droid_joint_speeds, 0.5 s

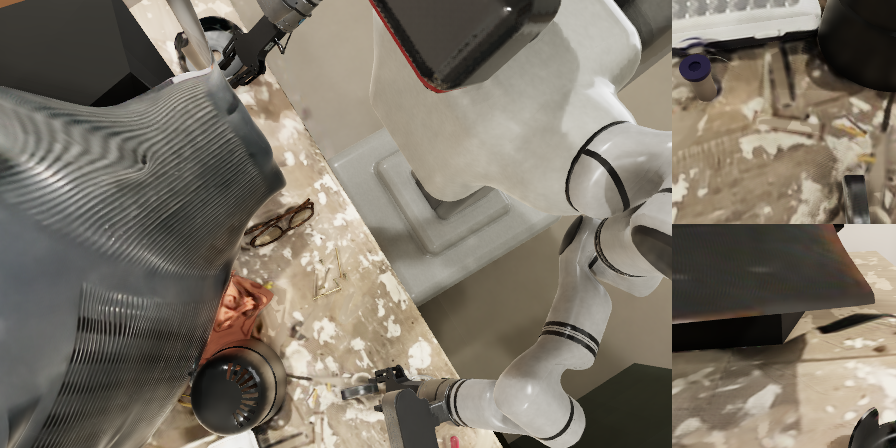R joints -59 129 -88 -94 -84 -40 79, 209 -331 49, 82 -2 -58, -3 -100 0, 36. L joints 17 -129 70 111 150 83 -134, 265 299 43, 44 -15 -89, -32 -95 0, 37. Camera 260 147 849, -9 -16 -98, -86 50 0

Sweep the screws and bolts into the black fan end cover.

[0.16, -0.09, -0.08, 0.21, 0.22, 0.15, -0.17, 0.50, 0.05, 0.10, 0.21, -0.16, -0.03, -0.25, -0.08, 0.48]
